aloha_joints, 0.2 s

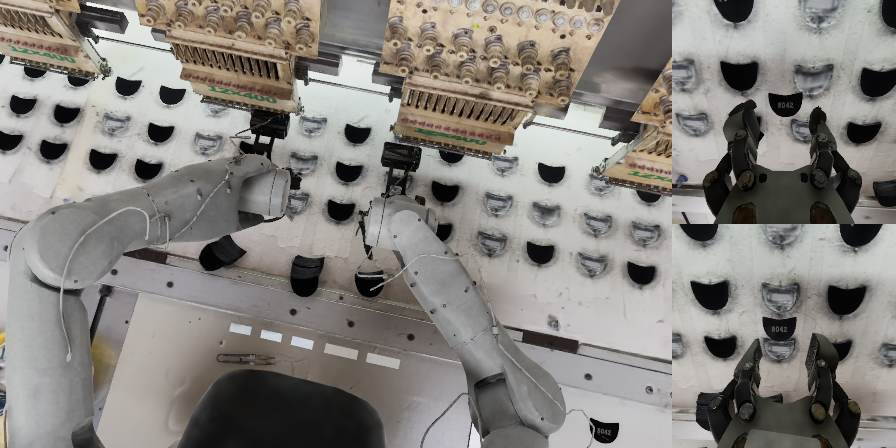R joints -30 -73 31 -76 -49 45 75, 550 -86 41, 43 1 -90, 4 -100 1, 64. L joints -14 -71 40 -75 -53 39 -17, 565 158 39, 43 5 -90, 5 -100 -2, 67. Camera 180 -44 1194, 26 6 -96, 21 -98 0
[-0.249, -1.234, 0.700, -1.308, -0.925, 0.677, -0.295, 0.56, -0.522, -1.275, 0.547, -1.329, -0.847, 0.782, 1.309, 0.53]

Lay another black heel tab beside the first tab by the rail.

[-0.249, -1.234, 0.701, -1.308, -0.925, 0.677, -0.295, 0.56, -0.513, -1.295, 0.544, -1.306, -0.850, 0.780, 1.304, 0.53]
